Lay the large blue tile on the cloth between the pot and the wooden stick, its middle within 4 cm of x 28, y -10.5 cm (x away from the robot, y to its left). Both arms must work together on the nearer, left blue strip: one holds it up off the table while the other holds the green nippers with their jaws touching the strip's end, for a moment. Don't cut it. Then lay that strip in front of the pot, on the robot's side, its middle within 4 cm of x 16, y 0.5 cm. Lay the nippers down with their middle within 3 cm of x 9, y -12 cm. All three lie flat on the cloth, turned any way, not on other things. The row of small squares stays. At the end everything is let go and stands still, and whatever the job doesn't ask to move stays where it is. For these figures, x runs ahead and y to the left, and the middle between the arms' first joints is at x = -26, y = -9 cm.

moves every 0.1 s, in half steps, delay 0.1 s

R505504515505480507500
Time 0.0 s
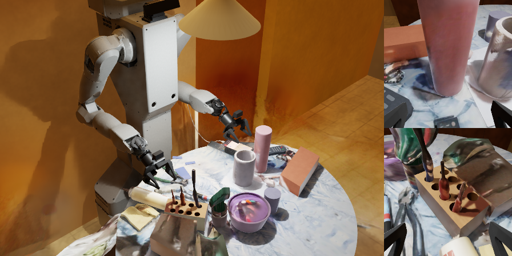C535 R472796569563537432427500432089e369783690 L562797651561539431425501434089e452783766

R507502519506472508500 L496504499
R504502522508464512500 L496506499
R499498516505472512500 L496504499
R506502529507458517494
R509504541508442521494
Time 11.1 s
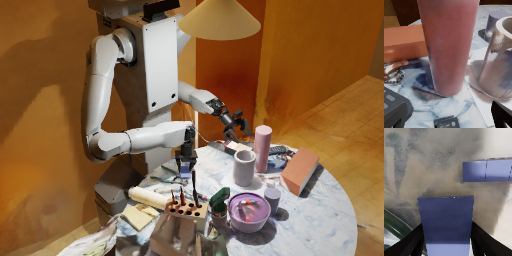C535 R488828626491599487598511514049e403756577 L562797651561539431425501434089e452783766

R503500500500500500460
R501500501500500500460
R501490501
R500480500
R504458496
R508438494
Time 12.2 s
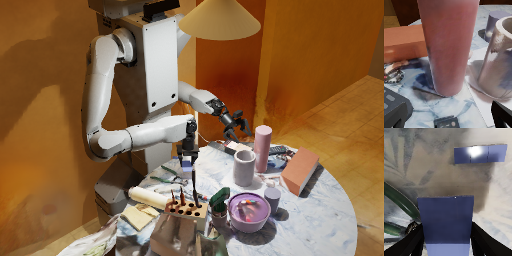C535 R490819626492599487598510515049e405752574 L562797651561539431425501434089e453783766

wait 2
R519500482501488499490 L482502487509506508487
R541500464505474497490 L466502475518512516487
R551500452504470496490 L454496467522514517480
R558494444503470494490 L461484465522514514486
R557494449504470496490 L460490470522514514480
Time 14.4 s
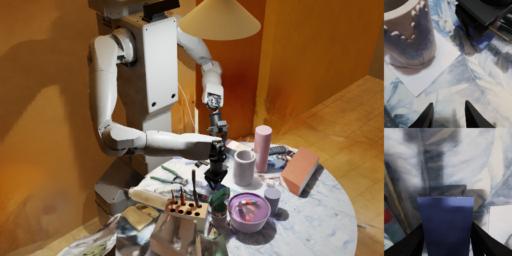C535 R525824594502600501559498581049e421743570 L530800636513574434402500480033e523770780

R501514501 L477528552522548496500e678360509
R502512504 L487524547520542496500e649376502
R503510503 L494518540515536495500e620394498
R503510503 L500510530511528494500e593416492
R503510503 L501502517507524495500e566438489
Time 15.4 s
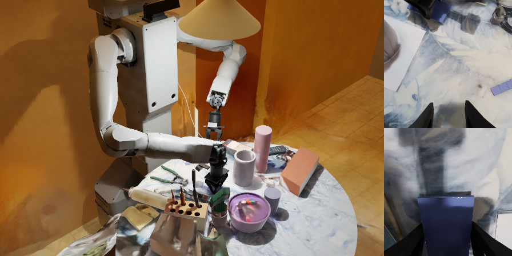C535 R525828594502600501559498581049e422745571 L522803644492582443401502515033e554747779

hold
hold
hold
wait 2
R500498500500500500515 L486504504503516497500
R500500500500500500515 L471508506505530497500
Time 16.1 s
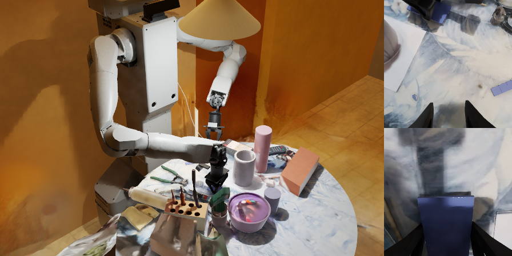C535 R525828594502600501559498581049e422745571 L522804644491582443402501517033e555746779

R500500500500500500513 L468506503505536497500
L477504501505536494500
R500484500 L482504500504536493500e538476464
R500470500 L477504501504534493500e536478463
R500448500 L475504501504538493500
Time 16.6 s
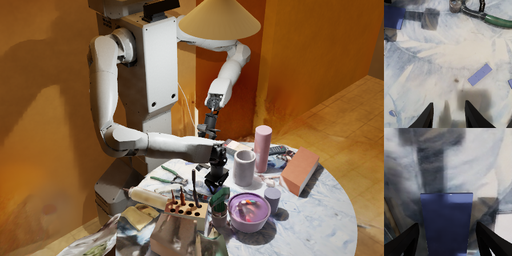C535 R525828595501600501558498581062e422744571 L511807646476585453412501547033e560744773

R503432497 L476500497502540491500
R505450488 L476500494501536493500
R504478490 L468500493500536494500
R498498496 L467504498503536494500
R494506500 L469504496501536493500
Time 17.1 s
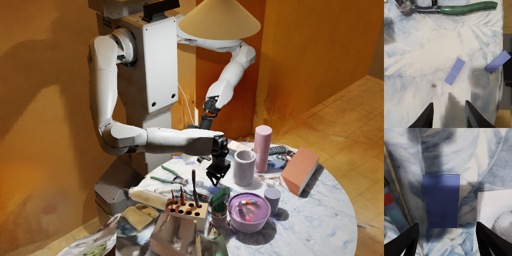C535 R527817595503600501558498582062e422741569 L502810649466588467433502574033e566742764

R496504499 L468502493500536494500
L466502496500536494500
L469504496500536492500
L467504498500538492500
Re501490496 L466504496500538494500
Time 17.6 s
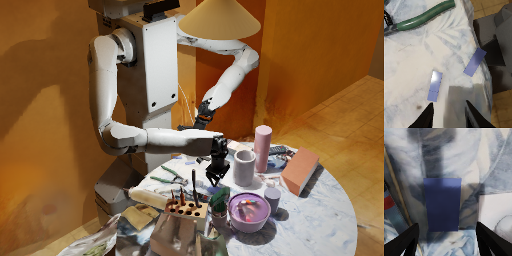C535 R526818595502600501558498582062e422741569 L493812651462591480461504592033e569742752

Re503490494 L467504495500536494500
L469506496498536493500
R504494498 L467508498498538493500
L470512497498534493500e487528464
L477514496497528495500e479534478
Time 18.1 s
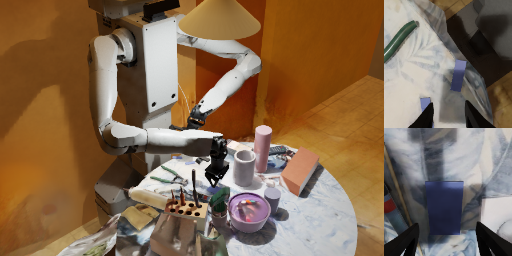C535 R525818595501600501558499582062e422740568 L485815652463593494494505600033e571743740

L475518504499522499500
L480520514503516500500
L492516503501510499500
L499516499500506497500e481526507
L499514499500506497500e478530513
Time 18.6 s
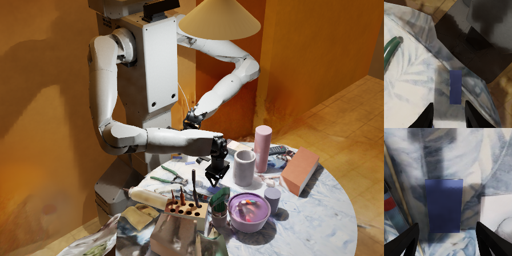C535 R526818595502600501558498581062e422740568 L481819652465594498510506599033e568748736

L489520506501506501500
L487518515504506501500
L493508505
Le493508505
hold
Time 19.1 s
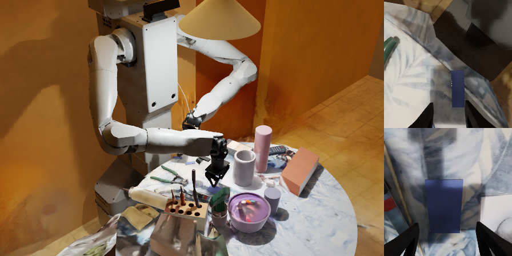C535 R526818595502600501558498581062e422740568 L481821652466594499513506599033e566751736

hold
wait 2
L500504503500498500500
L502508507500494500500
L501514511500492500500
L502514513500492500500
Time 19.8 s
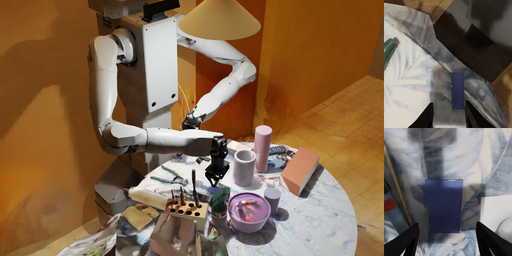C535 R526818595502600501558498581062e422740568 L480822652465594498512506599033e565753738

L503512511e487512523
L503512508e487514521
L499516510
L499518510
L500516508
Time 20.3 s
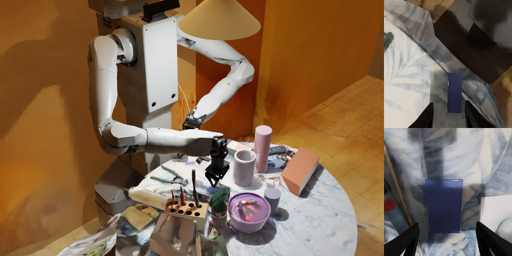C535 R526818595502600501558498581062e422740568 L481825653466594497509507599033e563754741

L500512506
L502512504
L501516501
L501516501
L500516503
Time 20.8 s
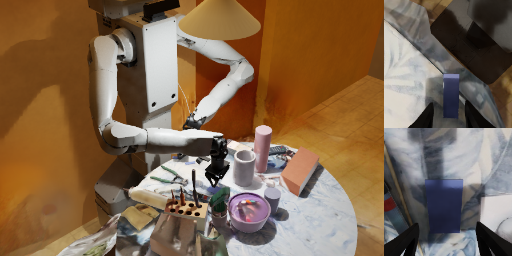C535 R526818595502600501558498581062e422740568 L481828654466594497508506599033e562755742

L497516503e488512508
L500500500
hold
hold
hold
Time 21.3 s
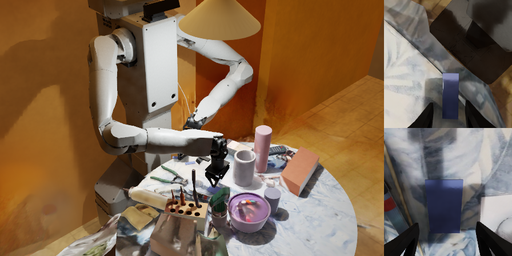C535 R526818595502600501558498581062e422740568 L481828654466594497509506599034e561756743

L500504500
L500506500
L500504500500500500466
L500504500500500500466
L500504497500500500481
L501504499500500500485
L500504497500500500485
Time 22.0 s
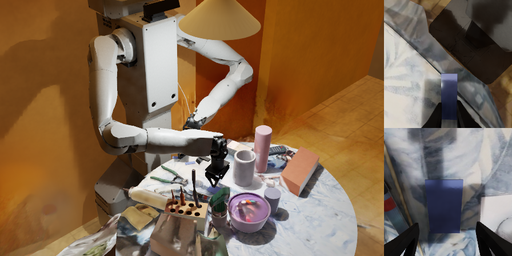C535 R526818595502600501558498581062e421740568 L481828654466594498509506599016e561756743

L500504497500500500485
R472498504497502497500 L503482497
R442498510495504493500 L503464497
R438500509496504496500 L503460497
R431506508497504497493 L523458483500498503490
R428502511496504496493 L544458469500494506490
R430498518496504496500e428512502 L553462467499494504490
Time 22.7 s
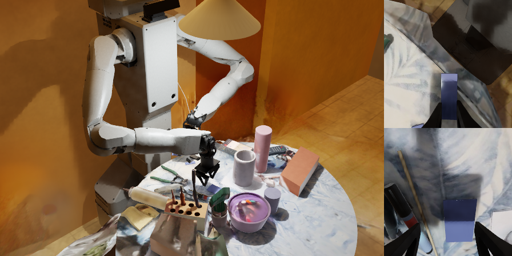C535 R514817596506600497561498579057e409739566 L482822653464593497508506599016e562755742

R429500514496504496500e425514505 L559476467500494506490
R422506516496504496500 L559484464502494507490
R427502515497504497500 L559490464503494505490
R430500521496504496492 L560486460502494504490
R433500526494504495492 L561484458500494506490e504496496
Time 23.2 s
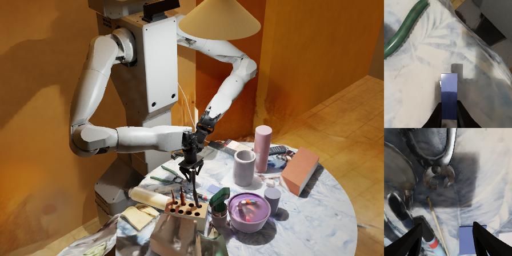C535 R498816600511599493564499577053e392740566 L495817644459591495502506600016e566751742

R434502535497504497500 L559486461500494506490e501498496
R437506543497504497500e444518520 L553490465500494506490
R444504547494504495500e450524525 L547492472503496508490
R448508558497504497500 L544490472502496507490
R458510553499504499492 L537486471499496504490
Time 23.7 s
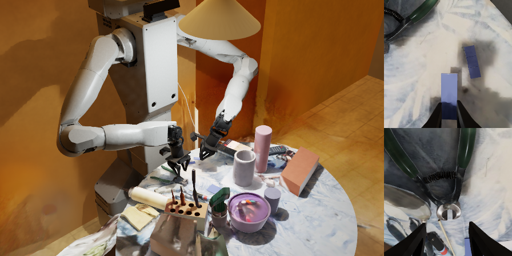C535 R484816609515598487567499574046e380742569 L509816635454589494497505600016e567750740

R473508543497502497492 L526486477
R479508535497502497500 L516490485500498503490
R485506529e484524521 L514492488
R489504525499502499500e487524521 L511490491
R486512525 L507490493
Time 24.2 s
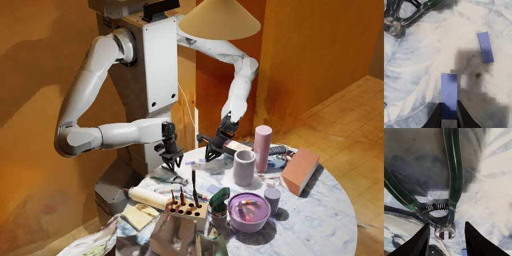C535 R478817617517597484569500573038e376746573 L515814631453588492494506600016e567749739

R487514521500500500500 L501492496
R496510510 L500494497
R496510510499500499500 L499494499
R496512513 L499494499
R496510513499502499500e491518516 L499494499
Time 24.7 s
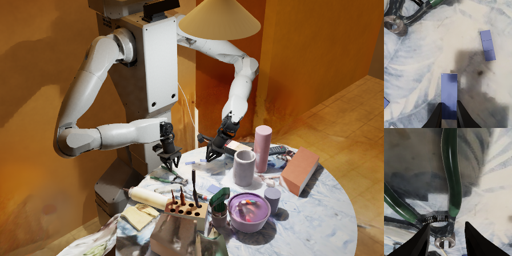C535 R476820620517597483569500572038e374748575 L515814630453588492494506600016e567749738

R496506510e492514515 L500494497
R496506507 L501496499
hold
hold
hold
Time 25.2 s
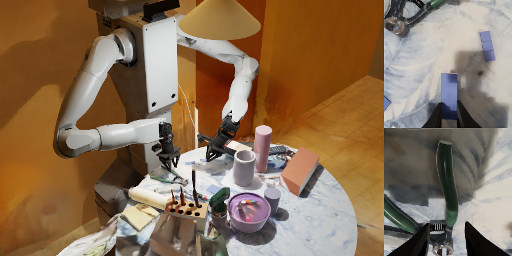C535 R474822622517597483570500572038e373750577 L515813630453588492494506600016e567749738

R504504501
R506510503
R507514504
R504510504
R503510503
R502512504
R502518504
